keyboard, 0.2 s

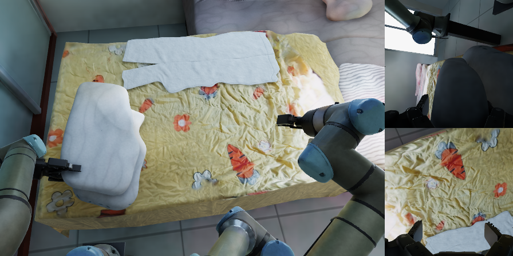R 339 729 392, -11 91 41, -98 -17 12, 88. L -388 945 300, 93 36 0, -36 93 -13, 72. Camera 1125, 3 89 46, 100 -3 0

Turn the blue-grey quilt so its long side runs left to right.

R> a6 f8 w5 k2 e3 j4 L> a11 r1 s3 e3 x40
